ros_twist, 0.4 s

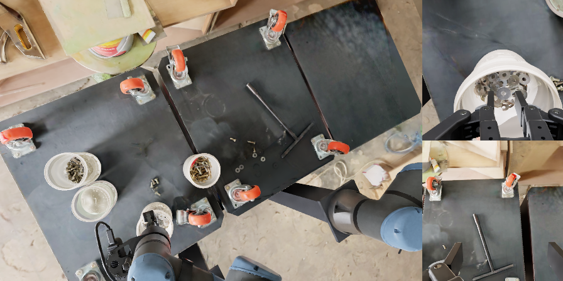R 370 -339 561, 50 2 -86, -1 -100 -3, 88. L 276 314 128, 0 1 -100, 98 -18 -1, 25. Camera 456 212 829, -3 -23 -97, -43 -87 22

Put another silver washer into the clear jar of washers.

right_twist: {linear: {x: 0.000, y: 0.000, z: 0.000}, angular: {x: 0.00, y: 0.00, z: 0.00}}
right_gripper: {position: 0.088}
left_twist: {linear: {x: 0.001, y: 0.000, z: 0.065}, angular: {x: -0.02, y: 0.00, z: 0.00}}
left_gripper: {position: 0.032}
